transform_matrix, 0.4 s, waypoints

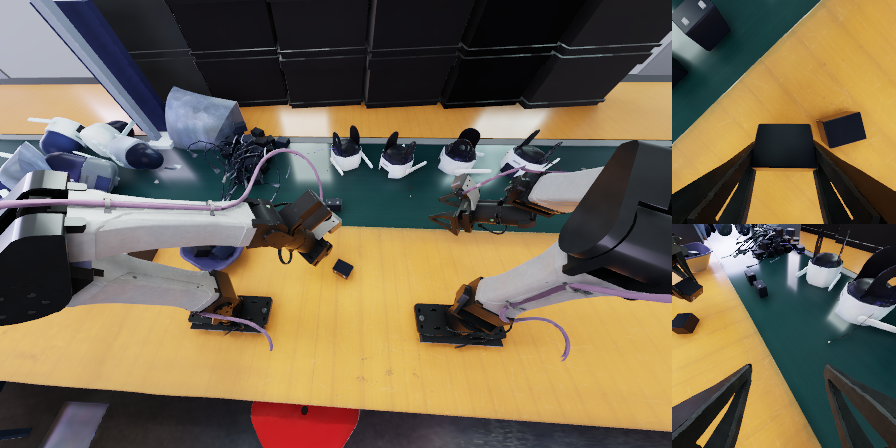R 279 -267 115, 45 73 -51, 85 -52 0, 72. L 170 68 67, 29 -28 -91, -68 -74 1, 52. Camera -93 -5 594, 54 5 -84, 5 -100 -3
right matrix: 0.270 0.852 0.448 0.279 0.435 -0.523 0.733 -0.267 0.859 -0.003 -0.512 0.115; gripper: 0.072
left matrix: 0.676 -0.677 0.291 0.170 -0.617 -0.736 -0.280 0.068 0.404 0.010 -0.915 0.067; gripper: 0.052

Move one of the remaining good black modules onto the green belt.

right matrix: 0.272 0.853 0.446 0.279 0.435 -0.522 0.733 -0.266 0.858 -0.005 -0.513 0.115; gripper: 0.073
left matrix: 0.545 -0.707 0.451 0.202 -0.548 -0.708 -0.445 0.055 0.634 -0.004 -0.773 0.086; gripper: 0.041
